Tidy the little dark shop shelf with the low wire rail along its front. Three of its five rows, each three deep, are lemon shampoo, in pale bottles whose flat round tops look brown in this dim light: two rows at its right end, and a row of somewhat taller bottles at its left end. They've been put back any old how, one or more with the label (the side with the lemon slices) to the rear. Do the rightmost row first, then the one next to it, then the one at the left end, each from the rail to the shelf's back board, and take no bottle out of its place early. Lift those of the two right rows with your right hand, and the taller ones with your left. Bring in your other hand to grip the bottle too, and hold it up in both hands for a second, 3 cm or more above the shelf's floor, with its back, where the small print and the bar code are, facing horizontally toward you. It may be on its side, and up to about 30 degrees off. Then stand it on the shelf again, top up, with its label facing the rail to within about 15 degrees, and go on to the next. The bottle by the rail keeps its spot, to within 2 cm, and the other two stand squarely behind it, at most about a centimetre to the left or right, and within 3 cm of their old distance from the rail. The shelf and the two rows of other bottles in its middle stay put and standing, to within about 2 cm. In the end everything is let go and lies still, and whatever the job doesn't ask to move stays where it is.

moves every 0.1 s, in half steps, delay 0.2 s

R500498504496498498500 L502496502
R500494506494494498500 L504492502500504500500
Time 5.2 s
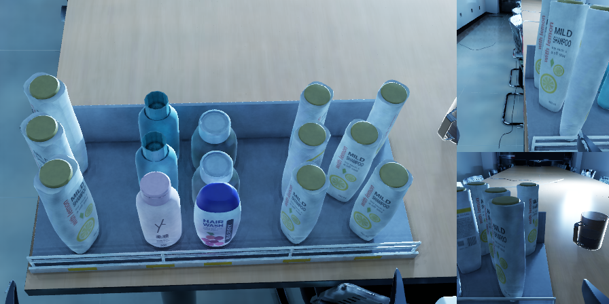C558 R577681315494504600600501506085 L432687310503510599600496498086

R495482512490488493500 L508478504500506502500
R491474518486482491500 L514464507500510502500
R489470525481476489500 L517454511500512502500
R488468527477472487500 L521450513500516502500
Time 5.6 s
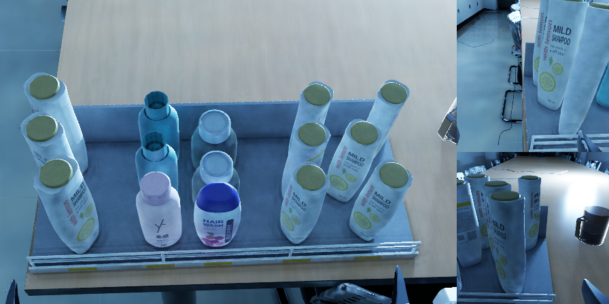C558 R577681316491511599600499509085 L433686310504512599600496496086

R486470529475470485500 L525440515498518504500
R484472529473468484500 L529432516498522504500
R486476527471468484500 L533430518496524506500
R489476525471468484500 L535436518494524506500
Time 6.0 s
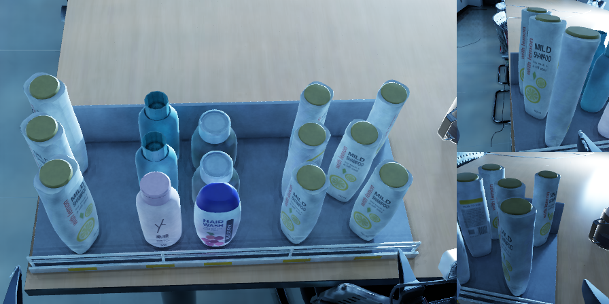C558 R577676321480525595597495522085 L436678313512515598599496488086

R489478525471470484500 L535436516494524506500
R489478525471470484500 L535436516494524504500
R489476523469470484500 L535436516494524504500
R489478521469468486500 L533436516492524504500
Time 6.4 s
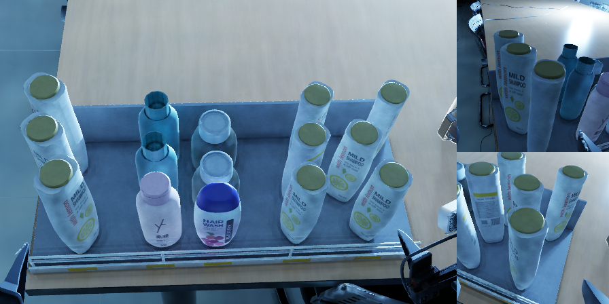C558 R575670328465546581590492543085 L442663317527518595596499473086

R487480519469468486500 L533438514492524506500
R487482513471472488500 L529446512494522504500
R488488505478480493500 L522466507496516504500
R490488507478478491500 L520468507496516502500
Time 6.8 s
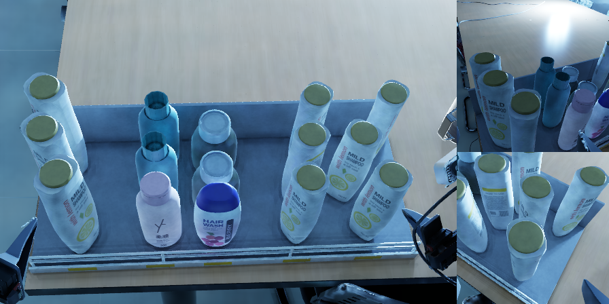C558 R575665334459562567582493557085 L447652320538523590592499461086

R491482516475476489500 L522462507496516504500
R493480516475476489500 L522458505496516502500
R494486508475478491500 L520468505496514502500
R494490500480482493500 L514480503496510502500
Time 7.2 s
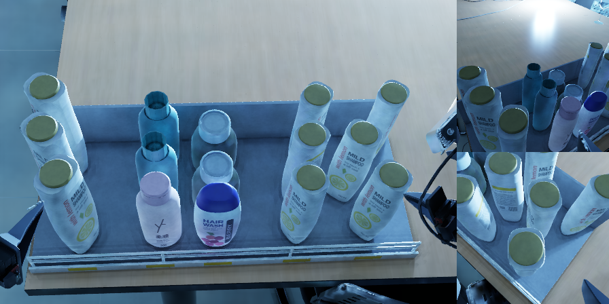C558 R574661339455574550572497569085 L451644323547526584588499452086

R492494496484488495500 L510486501498508502500
R494496492490494497500 L506490498
R494498492494496500500 L504494498
R496500492 L504496496
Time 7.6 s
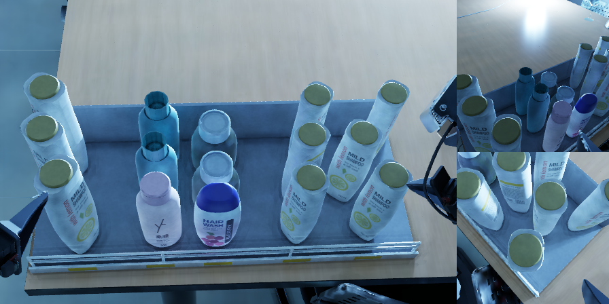C558 R573659341455581538565501576085 L453640324551529581585499447086

R496500494 L504496496
R496500494 L502496498
R496500494
R496498496
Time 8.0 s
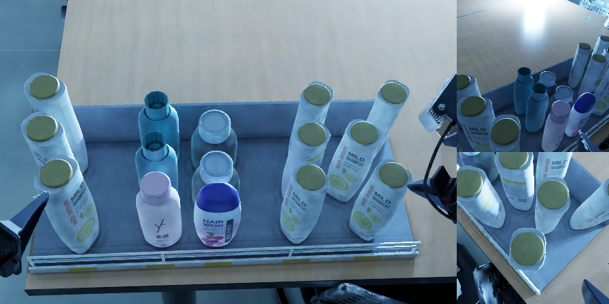C558 R573659341455582536565502576085 L454640324551529581585499447086

R496498498
hold
hold
hold
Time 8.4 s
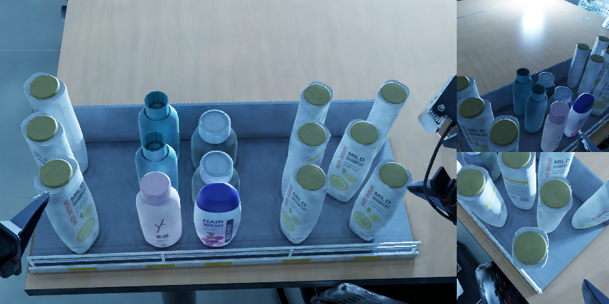C558 R573658340455582535564502577085 L454640323552529581584499446086

R494504508500502502478
R487508513500502500478
R481528525502504500487
R480546531502508500500
R488560529502510498500
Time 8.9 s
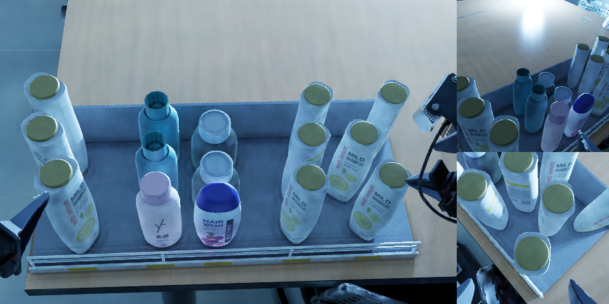C558 R571660341454582535564503577065 L454640323552529581584499446086

R493562526504510496500
R499566520504508496500
R499566516506504496500
R503556514506502498500
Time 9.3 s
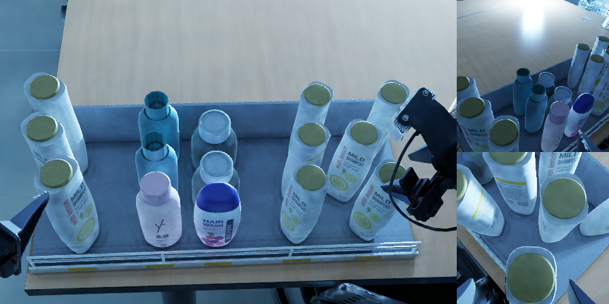C558 R567672345455582535566504575064 L454640323552529581584499446086

R503546512506502498500
R503532510504502498500
R504524506
R504510506504502498460
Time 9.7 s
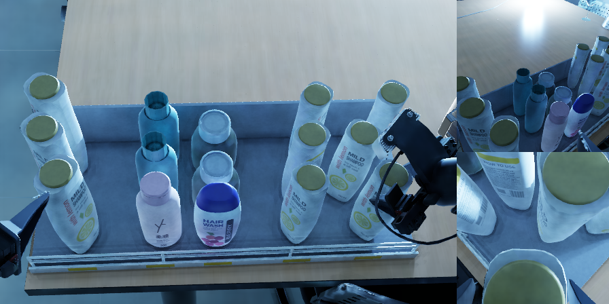C558 R567683345456582536567503574064 L454640323552529581584499446086

R504504504502502498460
R504498506502502498460
R502498504502502498464
R504498504502502498464
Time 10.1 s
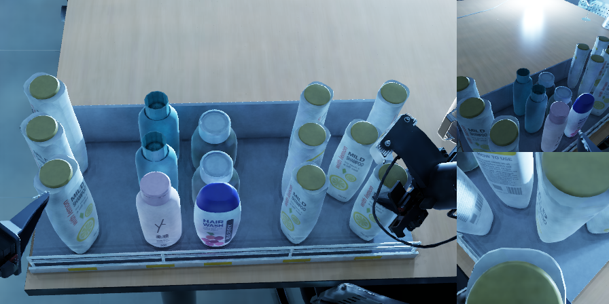C558 R567686346456582537567503574038 L454640323552529581584499446086

R504498504502502498464
R502488504 L504500500500502500500
R502478506504502498490 L506500500502504498500
R502456506506502500490 L512500501502508498500
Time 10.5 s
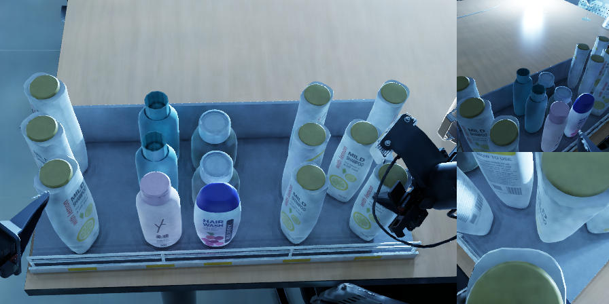C558 R567686346456582537567503574037 L454640323552529581584499446086

R496434508508502506490 L518498501504512496500
R494416506507502510490 L524500503504514496500
R494408500505504514490 L526500503504516496500
R492420496503502514490 L522500503504514496500
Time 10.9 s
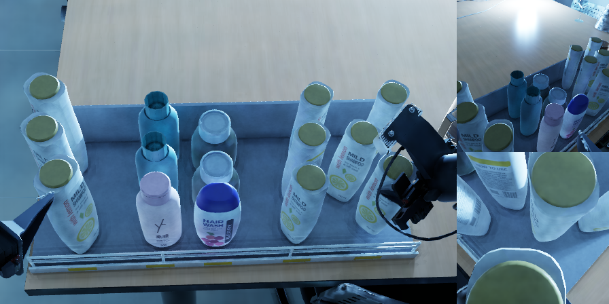C558 R568680347458582538569501573037 L456639324556527578582498442086

R492422496499504518490 L522498503504514496500
R490418493499506520490 L526498503504516496500
R490412493499508522490 L528498504504518494500
R488438495499504518490 L520498501504512496500
